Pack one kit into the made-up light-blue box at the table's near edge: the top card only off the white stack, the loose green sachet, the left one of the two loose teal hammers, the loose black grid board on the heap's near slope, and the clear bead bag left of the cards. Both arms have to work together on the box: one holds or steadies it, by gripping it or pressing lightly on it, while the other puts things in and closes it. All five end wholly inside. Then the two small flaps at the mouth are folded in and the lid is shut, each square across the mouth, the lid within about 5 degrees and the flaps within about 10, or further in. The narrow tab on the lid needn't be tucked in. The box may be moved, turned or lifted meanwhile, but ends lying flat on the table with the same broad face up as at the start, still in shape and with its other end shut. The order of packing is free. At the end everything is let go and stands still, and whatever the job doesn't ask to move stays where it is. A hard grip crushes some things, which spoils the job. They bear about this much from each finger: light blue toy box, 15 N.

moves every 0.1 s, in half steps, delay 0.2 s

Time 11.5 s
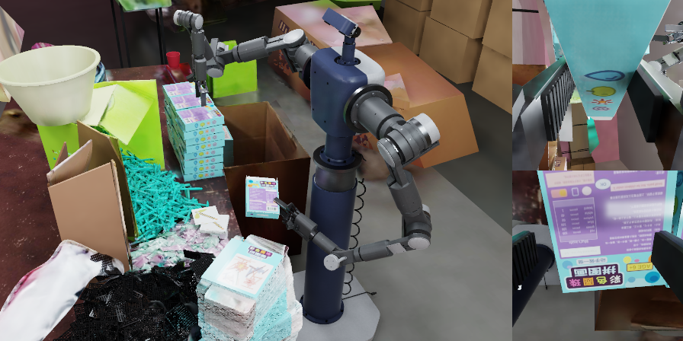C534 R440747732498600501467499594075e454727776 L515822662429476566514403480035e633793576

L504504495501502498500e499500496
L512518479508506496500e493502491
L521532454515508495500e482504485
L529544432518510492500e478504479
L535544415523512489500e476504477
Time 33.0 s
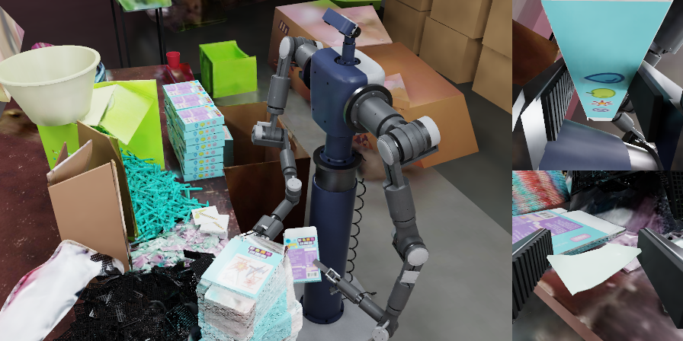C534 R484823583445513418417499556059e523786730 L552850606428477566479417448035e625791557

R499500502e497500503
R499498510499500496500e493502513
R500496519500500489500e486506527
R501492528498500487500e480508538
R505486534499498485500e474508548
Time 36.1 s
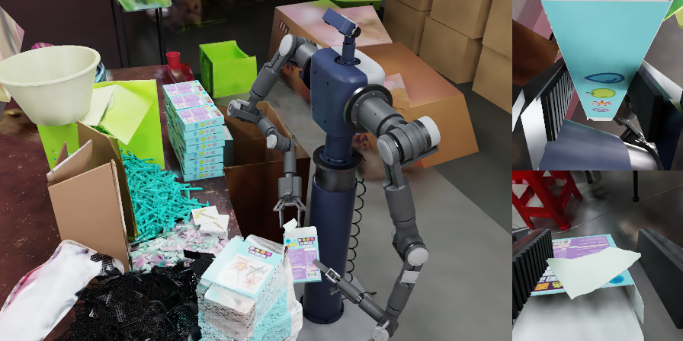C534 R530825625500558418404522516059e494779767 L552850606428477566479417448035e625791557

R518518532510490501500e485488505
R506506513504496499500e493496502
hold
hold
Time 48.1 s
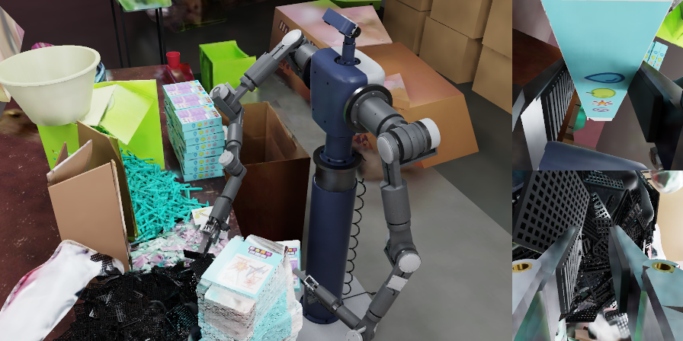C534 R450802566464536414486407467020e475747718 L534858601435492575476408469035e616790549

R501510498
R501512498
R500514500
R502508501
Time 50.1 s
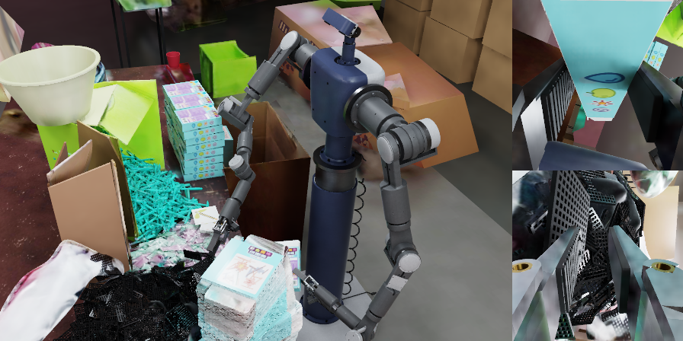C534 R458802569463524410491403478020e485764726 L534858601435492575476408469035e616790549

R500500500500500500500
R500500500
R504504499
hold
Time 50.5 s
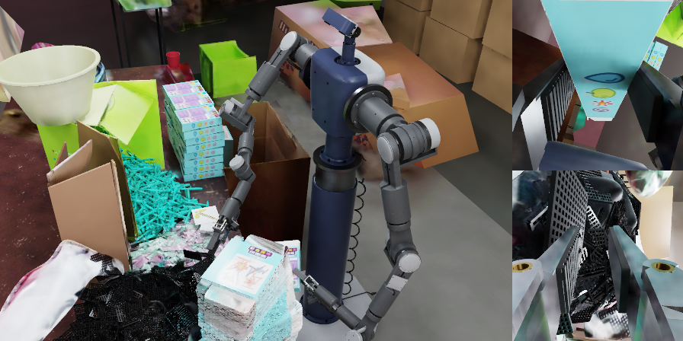C534 R458803570463523410491403478020e487767728 L534858601435492575476408469035e616790549

hold
Re494494498
R501500498e501498498
R503500497497502503500e513510498
R504504499494504500500e524518498
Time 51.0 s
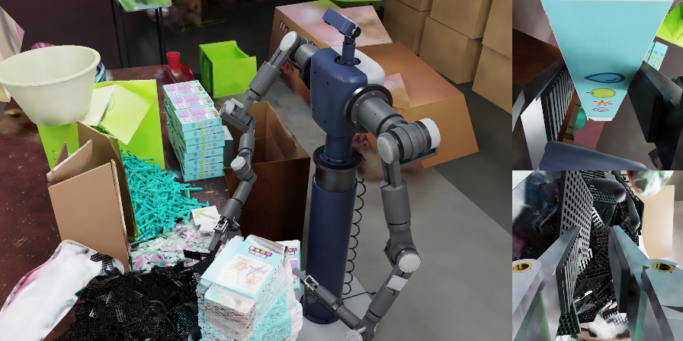C534 R459803570463524410491403478020e487767728 L534858601435492575476408469035e616790549

R511508498495502502500e530522498
R500500500500500500500
R500500500
R496494499
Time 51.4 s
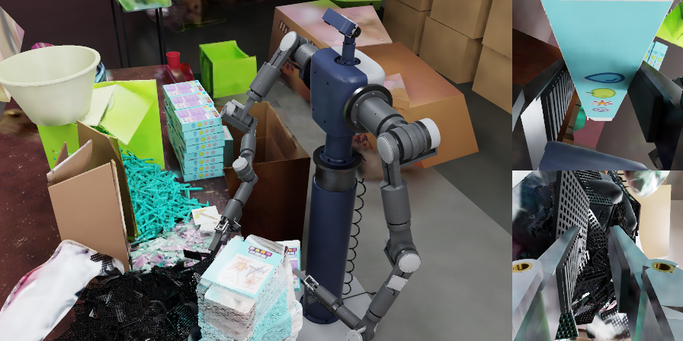C534 R459802569463521410492402480020e488768727 L534858601435492575476408469035e616790549

R498496499
hold
hold
hold
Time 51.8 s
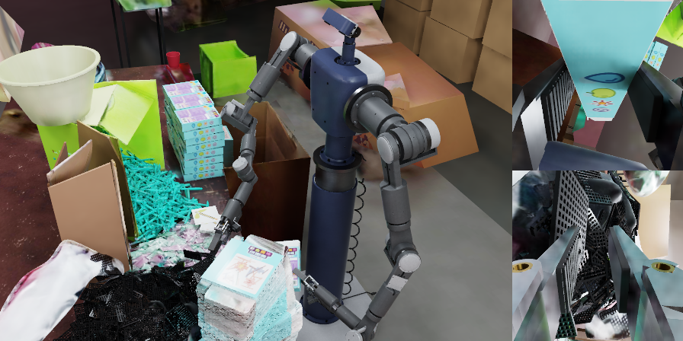C534 R459803570463522410491402480020e488767727 L534858601435492575476408469035e616790549

R505502498e499498497
R515508495503502499500e496490488
R527512490503504497500e494480476
R536508488503506499500e491472465
R536500488501506503500e491468461
R532488488496506505500e491466461
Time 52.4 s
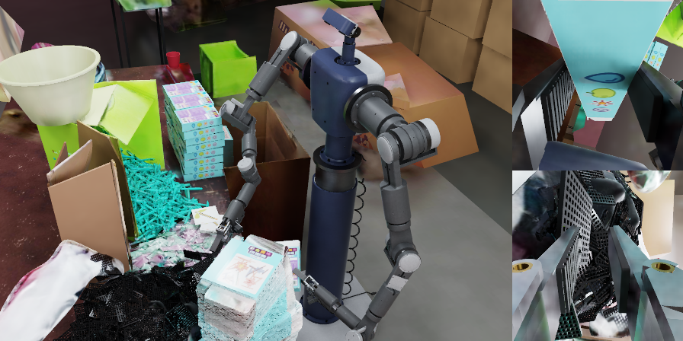C534 R461804569459523412489403479020e487765724 L534858601435492575476408469035e616790549

R522478491494506506500e492466463
R518474492493504508500e494470470
R511480493494502506500e497482480
R506492496e498492493
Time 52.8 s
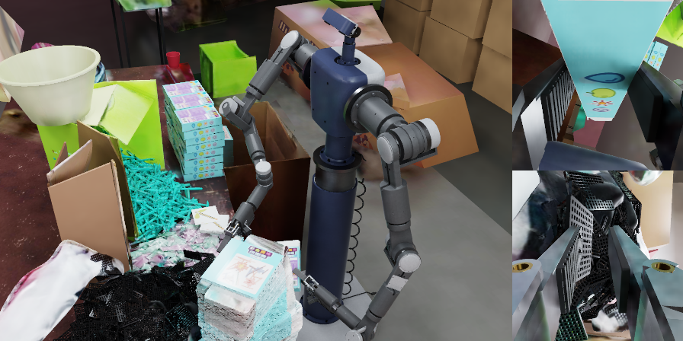C534 R467803568454521414489402483020e485759717 L534858601435492575476408469035e616790549

R501498498
hold
hold
hold
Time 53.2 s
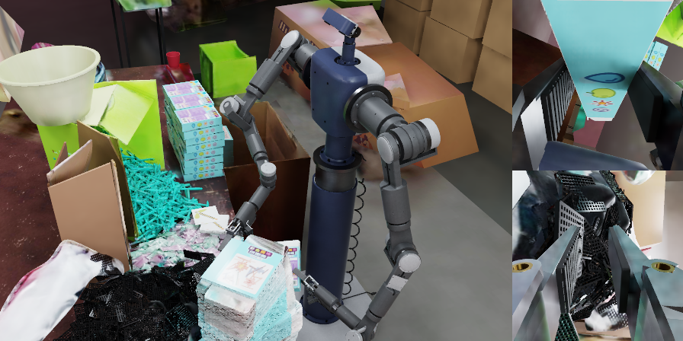C534 R467801567453518413491402485020e485757715 L534858601435492575476408469035e616790549

R502508501
R503514503497500501500
R505516504495500502500
R505518504e525534513
R505518504497500501500e524534515
R500518506
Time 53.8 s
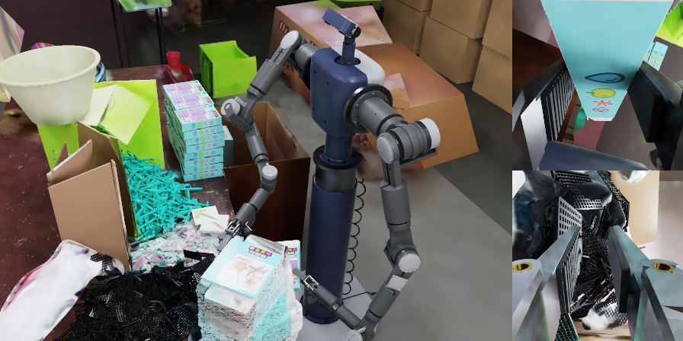C534 R467802567453514413493401487020e487759715 L534858601435492575476408469035e616790549

R502516505497500501500
R501512503
R501512503
R502508501499500502500e520522509
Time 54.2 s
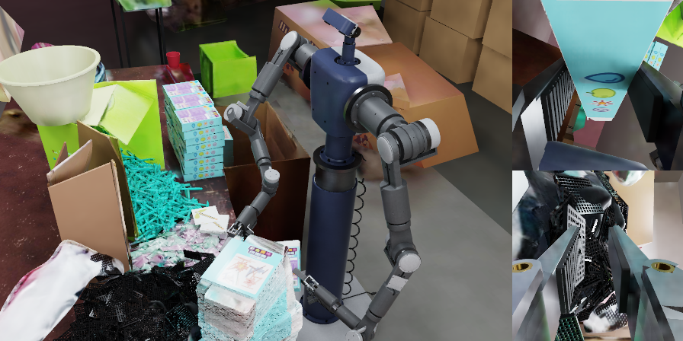C534 R468805568453512413494401490020e492764716 L534858601435492575476408469035e616790549

R502508501e524524511
R499512504498500499500
R497508501
R500508500
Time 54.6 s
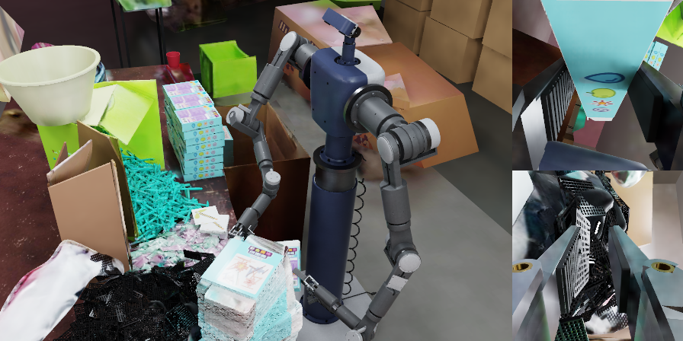C534 R469805567454510412495401491020e494767717 L534858601435492575476408469035e616790549

R500506500498500499500
R500506500e515514505
R500508500e516516508
R499510502498500499500
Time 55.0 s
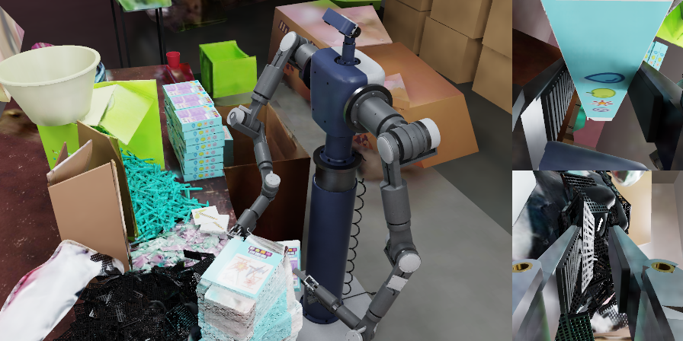C534 R468807568454509412495400492020e495768717 L534858601435492575476408469035e616790549

R499506502
R499506502
R500506500
R500506500499498502500
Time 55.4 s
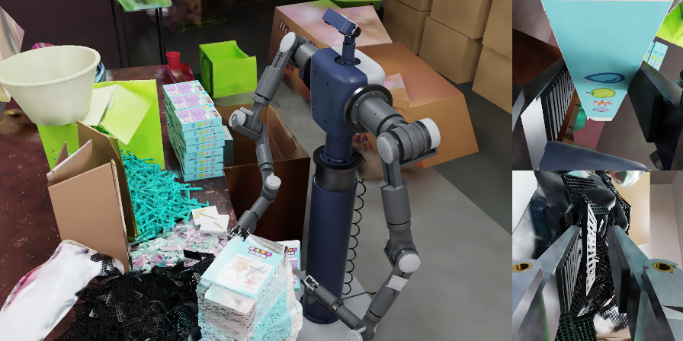C534 R468808568454508412495400493020e498770718 L534858601435492575476408469035e616790549

R500504500e513510505
R500504500e515512505
R499506502
hold
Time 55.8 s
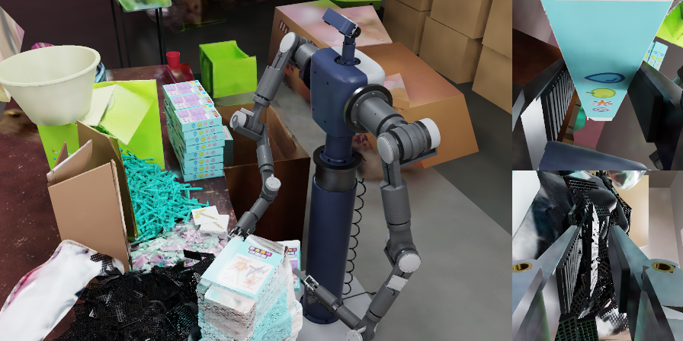C534 R468809567455508411497400493020e499770718 L534858601435492575476408469035e616790549

hold
hold
R491502495498498499500
R484504490
R489504494
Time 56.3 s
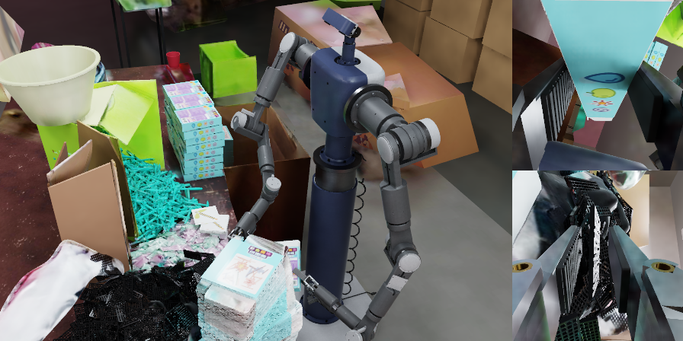C534 R468810567455508411496400493020e500771718 L534858601435492575476408469035e616790549

R492500493
R487500489
R486498486
R493498491e513504494
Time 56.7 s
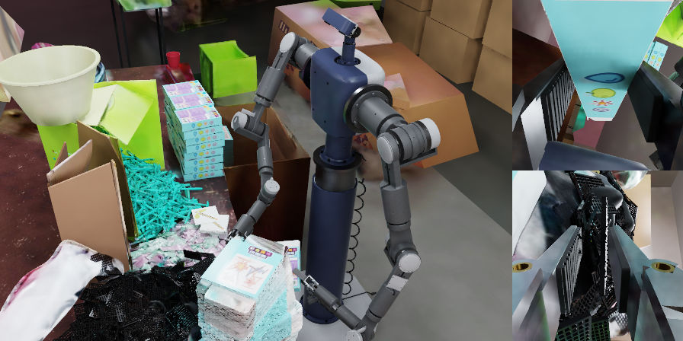C534 R466812567455508411495400493020e500770717 L534858601435492575476408469035e616790549

R498498495498500499495e513506498
R500500500500500500495
R500500500
R509500503
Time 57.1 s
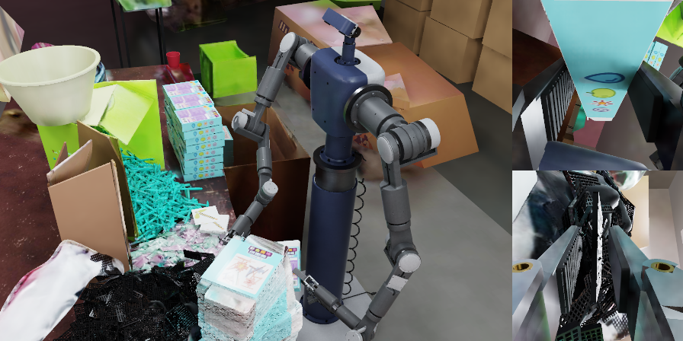C534 R465810565456507410496400494018e501770715 L534858601435492575476408469035e616790549

R513500507
R511502510
R506502508
R501502503
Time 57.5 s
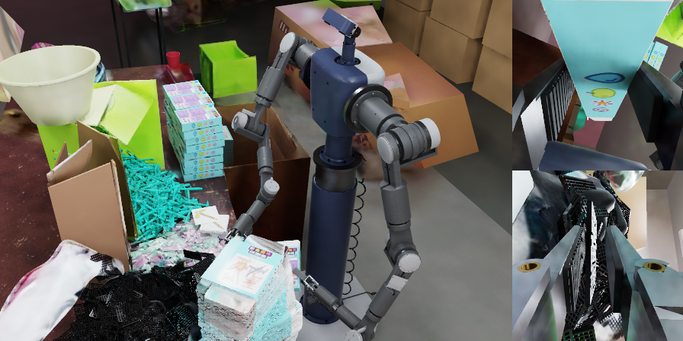C534 R466809565456507411497400494015e501770716 L534858601435492575476408469035e616790549

hold
hold
R505502491501498498500
R508500484
R509498482
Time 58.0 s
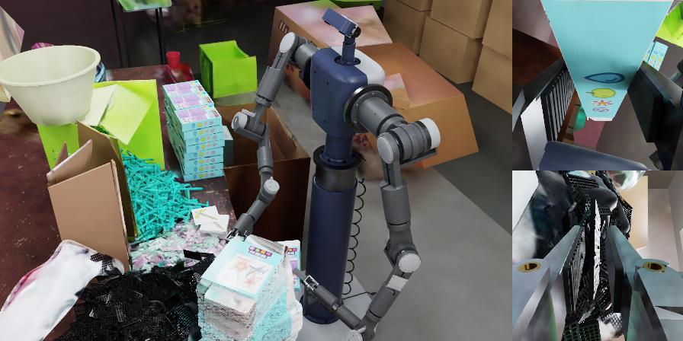C534 R466810566456507411497400494015e501771717 L534858601435492575476408469035e616790549

R507500486
R505500487
R500500487
R501498492500498500485
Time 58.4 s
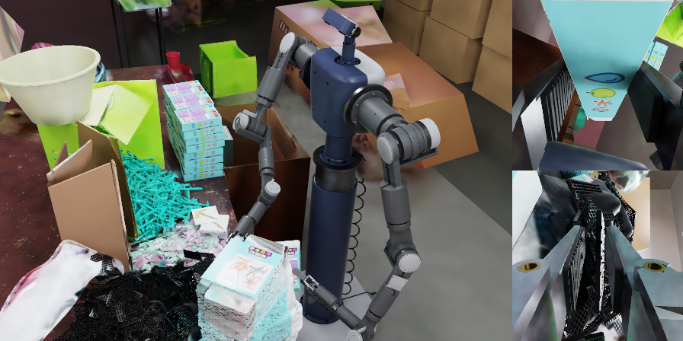C534 R467811564456508410496400493015e503770714 L534858601435492575476408469035e616790549

R501498496500498500485e508506503
R500500500500500500495e509508503
hold
hold
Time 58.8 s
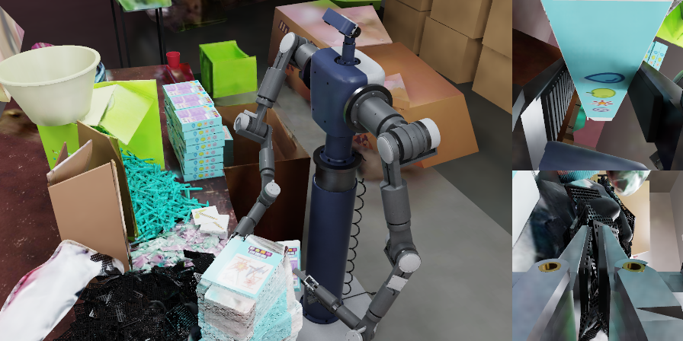C534 R467810562457508410496400493004e504770713 L534858601435492575476408469035e616790549

hold
R502490501
R502480501
R502476505
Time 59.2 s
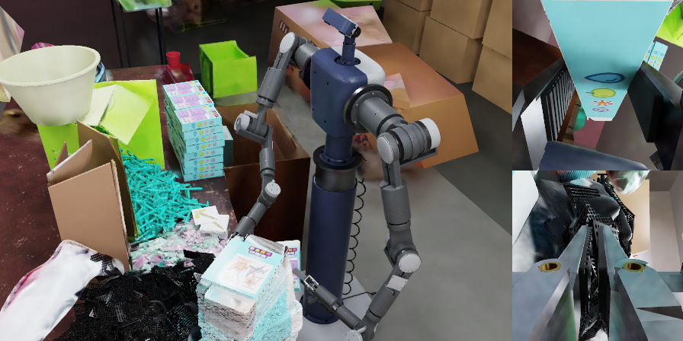C534 R468809561457508410496400493004e504770713 L534858601435492575476408469035e616790549

R506474508
R504476508
R501486504
R499496502
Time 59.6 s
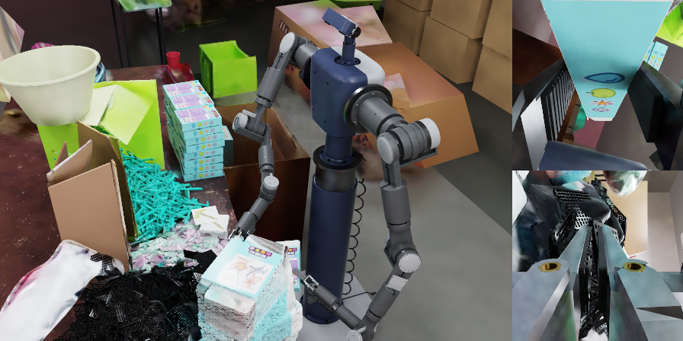C534 R469805562457508410496400493004e502771716 L534858601435492575476408469035e616790549

hold
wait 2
R499504502
R501510504
R501512504
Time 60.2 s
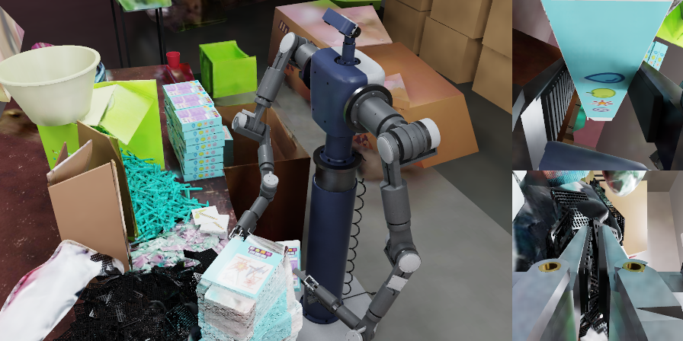C534 R470804563457508410496400493004e502771717 L534858601435492575476408469035e616790549

R501510503
R499510502
R501510503
R501508503
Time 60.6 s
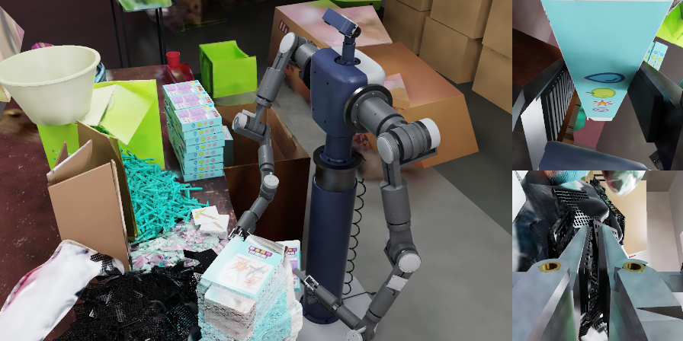C534 R469805563457508410496400494004e502772717 L534858601435492575476408469035e616790549

R501506503
R501506503e512508502
R499506502e514510503
R499508502
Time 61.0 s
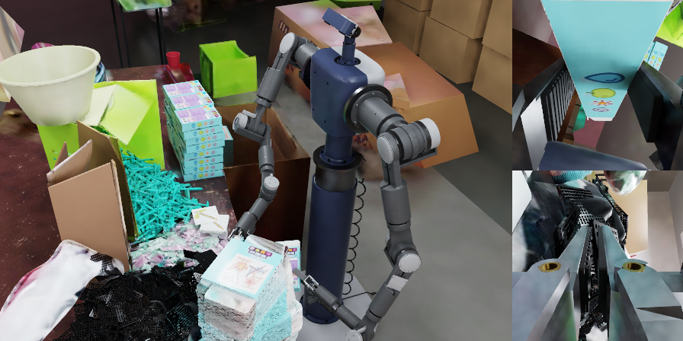C534 R469807564457508410496400493004e503772717 L534858601435492575476408469035e616790549

R501506503
R502506501
R500506500
R502504501
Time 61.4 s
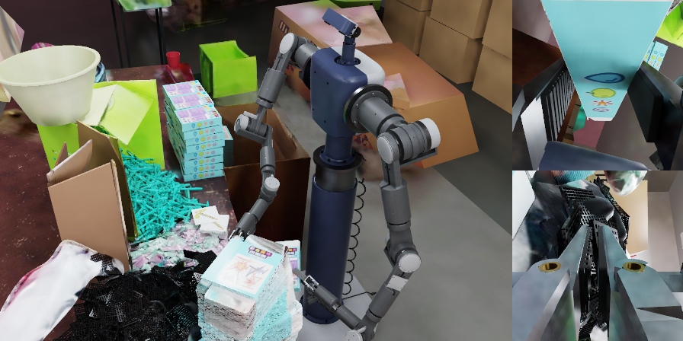C534 R469808564457508410496400494004e504773718 L534858601435492575476408469035e616790549

R502504501
R500506500
R500506500
R502504501
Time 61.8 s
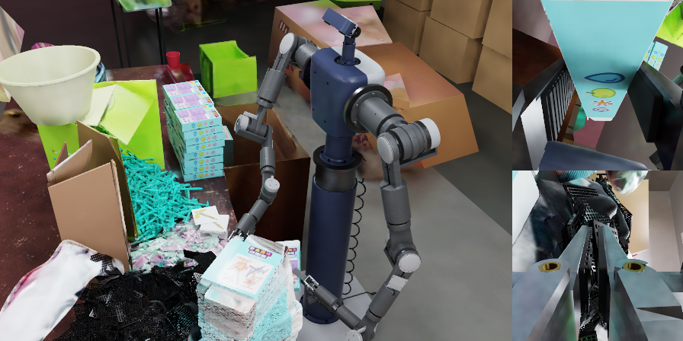C534 R469809565457508410496400493004e505773718 L534858601435492575476408469035e616790549

R502504501
R500504500502500501514
R500502500502500501514e510506501
R500500500501500498512e510506501
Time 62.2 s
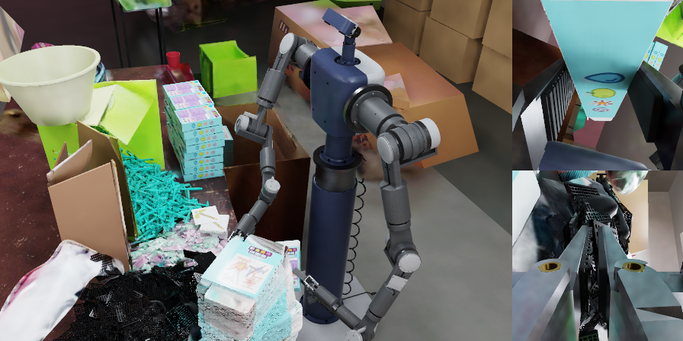C534 R469810565457508410497400493005e505773718 L534858601435492575476408469035e616790549

hold
hold
hold
hold
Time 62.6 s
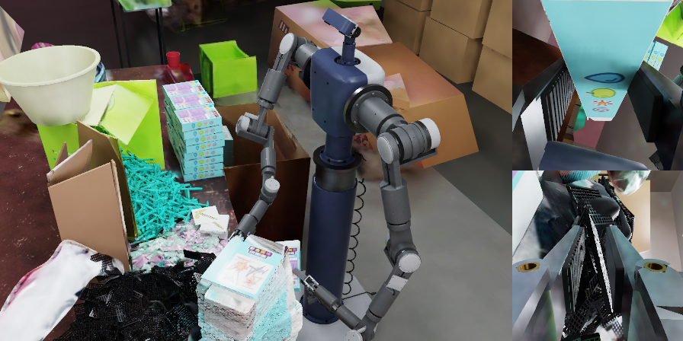C534 R469810564457509410496400492016e506774718 L534858601435492575476408469035e616790549

hold
hold
hold
hold
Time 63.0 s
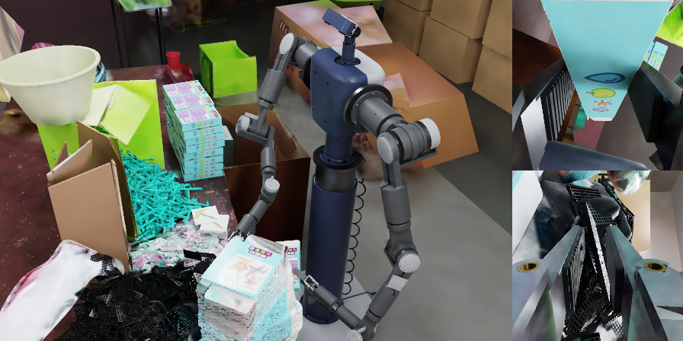C534 R469810564457509410496400492016e506774718 L534858601435492575476408469035e616790549

hold
hold
R496500492
R490500486499502502500
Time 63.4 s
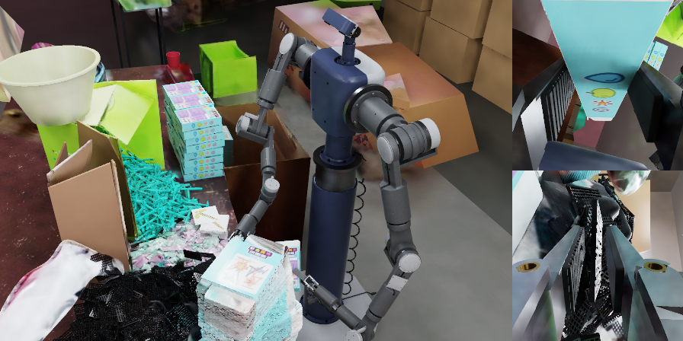C534 R469810564457509410496400492016e506774717 L534858601435492575476408469035e616790549

R489500483
R497498486
R498498489
R497498490
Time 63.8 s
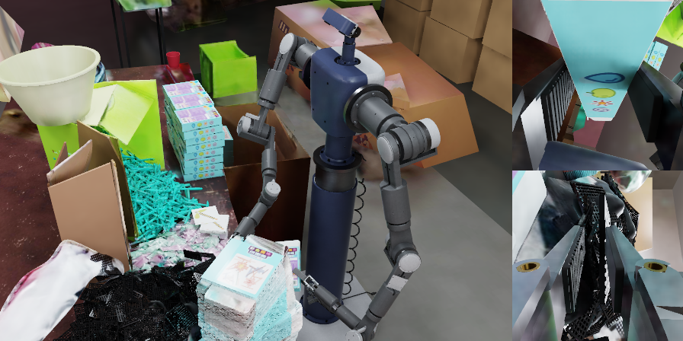C534 R468812563456509411496400492016e507773714 L534858601435492575476408469035e616790549

R498498495500500500484
R499498497498500499484
R501500498498500499493
hold
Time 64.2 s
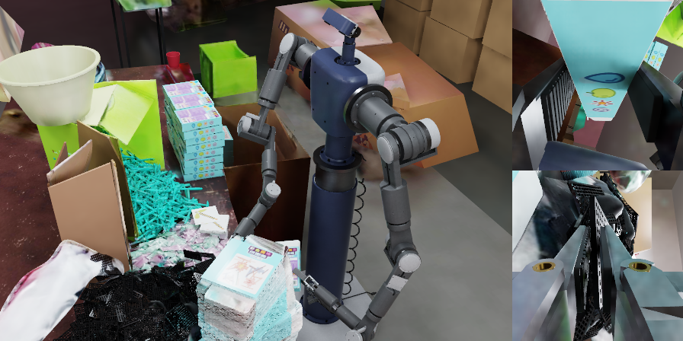C534 R467811561456508411496400493005e508772713 L534858601435492575476408469035e616790549

hold
hold
R500490500
R501480503
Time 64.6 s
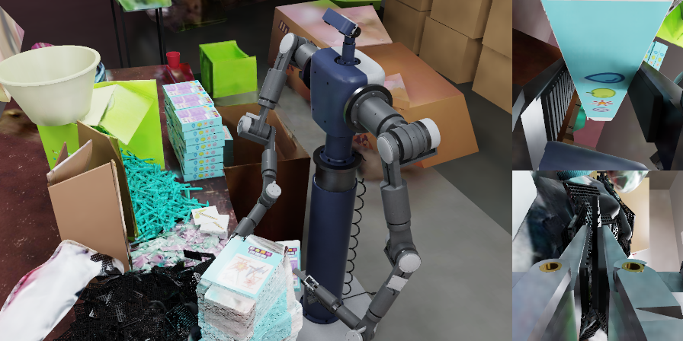C534 R467810561456508411497400493004e507771712 L534858601435492575476408469035e616790549

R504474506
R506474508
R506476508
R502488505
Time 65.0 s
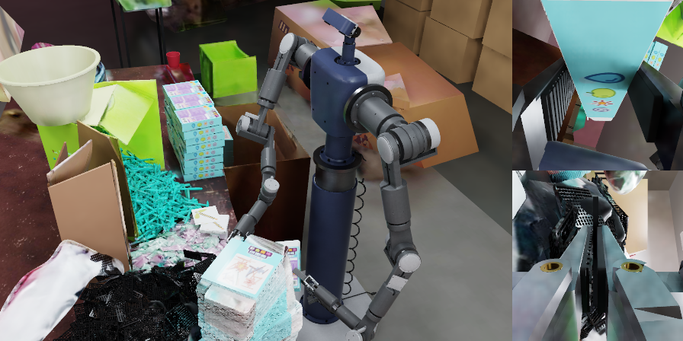C534 R468806561456508410497400493002e506772714 L534858601435492575476408469035e616790549

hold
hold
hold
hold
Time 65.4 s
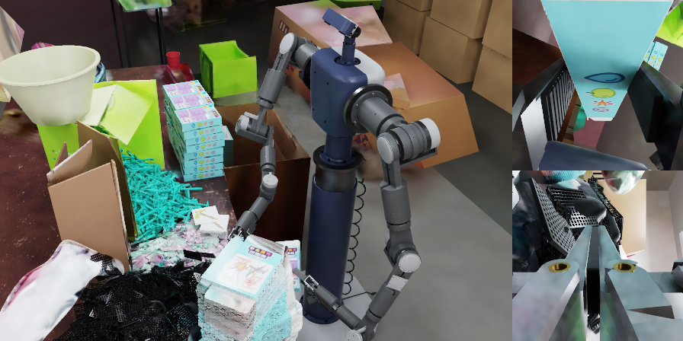C534 R469804562456507410497400493000e506773716 L534858601435492575476408469035e616790549

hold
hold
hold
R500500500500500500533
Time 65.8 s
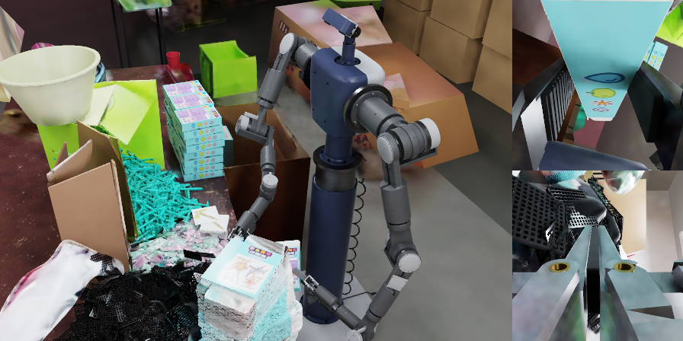C534 R469804562456507410497400493000e506773716 L534858601435492575476408469035e616790549

R500500500500500500533
R500500500500500500527
R500500500500500500508
hold
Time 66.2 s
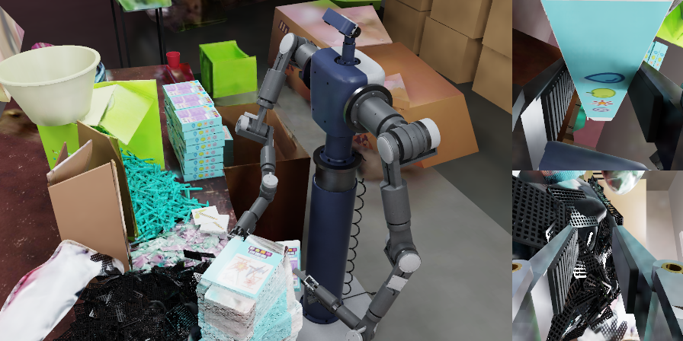C534 R469804562456507410497400493031e506773716 L534858601435492575476408469035e616790549

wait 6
R503500499499500496500e498498499
R508504496497498486500e490494499
R513510494494498475500e480488495
R518516492494498464500e472482494
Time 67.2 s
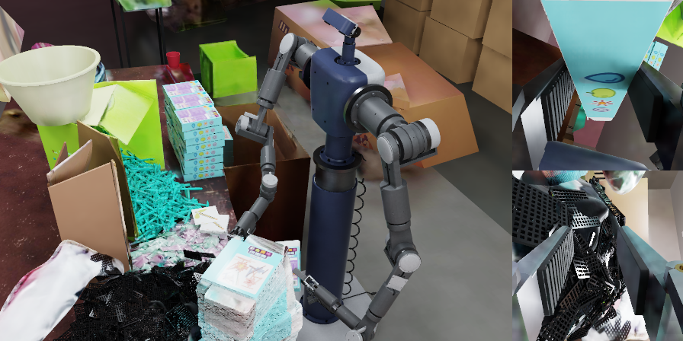C534 R470805562457509410493400494032e505773716 L534858601435492575476408469035e616790549

R522518491494496457500e467476492
R524520494493498453500e462472493
R520522497495500454500e462470493
R524524498497500454500e464470494
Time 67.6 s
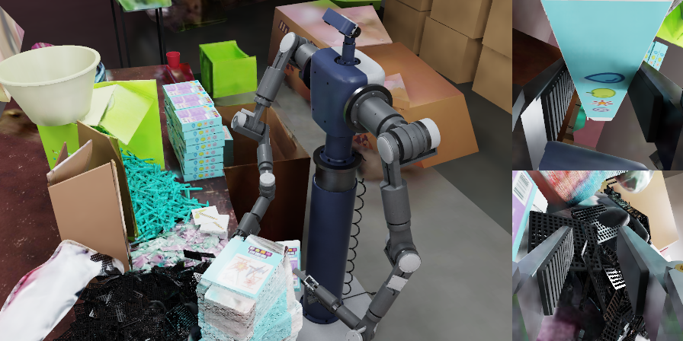C534 R474810561462517409463407498032e500769715 L534858601435492575476408469035e616790549

R520524503498500457500e466470494
R515522505500500464500e470472496
R509516505501502473500e478478496
R506508502501502485500e489488496
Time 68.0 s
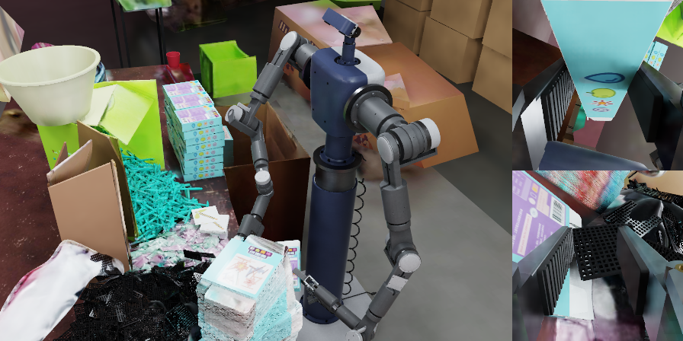C534 R479816561469528409431428501032e493763714 L534858601435492575476408469035e616790549

Re496494499
hold
hold
hold
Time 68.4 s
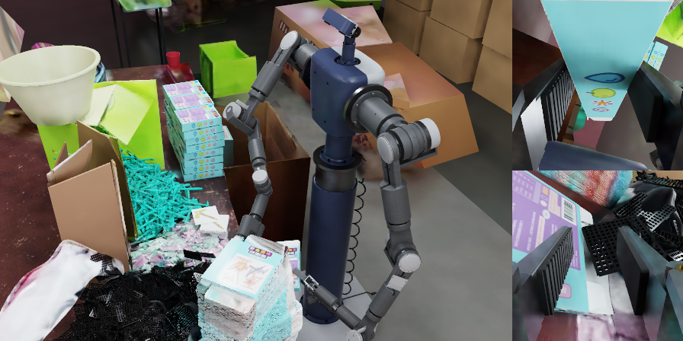C534 R480817562470530409427432501032e490761714 L534858601435492575476408469035e616790549

hold
R499502502498502493500e500500500
R493508502497510478500e504504499
R485514501496518458500e509508499
R481516500493524442500e513510498
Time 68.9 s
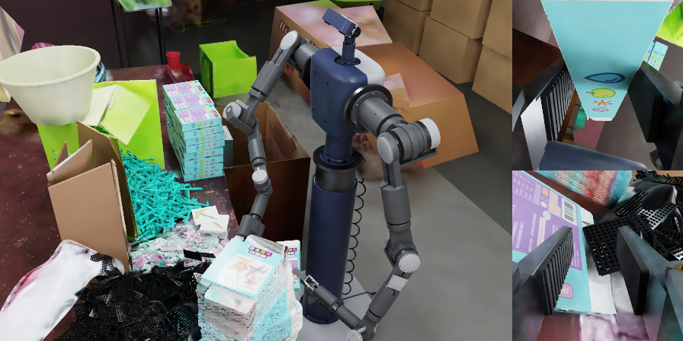C534 R479817562470531410423436503032e491761714 L534858601435492575476408469035e616790549

R479518499489530430500e516512497
R479518499485534422500e518512498
R481514500485536422500e518512498
R482508498483536424500e518512498
